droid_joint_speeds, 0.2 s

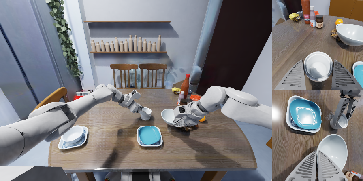R joints -69 -70 -25 -132 -12 -39 61, 262 -214 92, 44 24 -87, 88 6 46, 4. L joints 32 22 53 -59 -20 27 -49, 420 -49 55, 27 -70 -66, -93 -36 0, 96. Base. Camera -243 24 592, 88 0 -47, 0 -100 0

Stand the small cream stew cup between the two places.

[0.00, 0.00, 0.00, 0.00, 0.00, 0.00, 0.00, 1.00, 0.00, -0.01, 0.00, 0.01, 0.00, 0.00, 0.00, 0.54, 0.000, 0.000, 0.00]
